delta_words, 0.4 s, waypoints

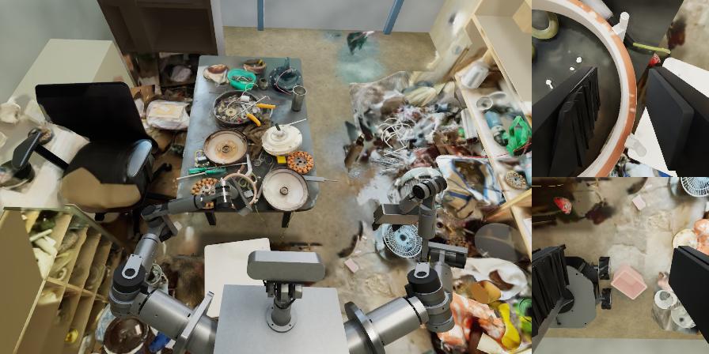R 499 1093 430, -2 100 -1, 100 2 -2, 72. L -68 1140 556, 23 94 24, 47 11 -88, 32. Camera 1202, 1 86 52, 100 -2 0

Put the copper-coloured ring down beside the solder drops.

R tipaway 0 L left 9 up 65 near 41 tipaway 0 open 8
